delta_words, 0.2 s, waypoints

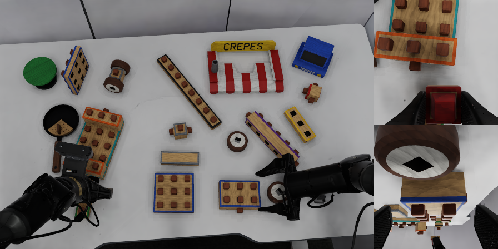R 177 890 222, -71 70 1, -3 -1 -100, 77. L -223 858 230, 3 94 35, 99 2 -15, 31. Camera 940, 0 92 40, 100 0 0

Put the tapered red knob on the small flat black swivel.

R right 0 open 1 L left 9 down 1 near 4 tipaway 1 ccw 2 tipright 1 close 31
